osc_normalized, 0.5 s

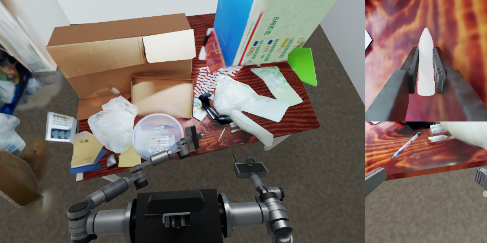R 316 -403 142, 78 0 -62, -1 -100 -1, 92. L 510 -164 33, 43 -47 -77, -90 -15 -41, 14. Camera 21 -17 1291, 43 -2 -90, -5 -100 0

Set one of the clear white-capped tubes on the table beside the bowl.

[0.000, 0.000, 0.000, 0.000, 0.000, 0.000, -1.00, 0.018, 0.015, -0.057, 0.003, 0.003, 0.010, 1.00]
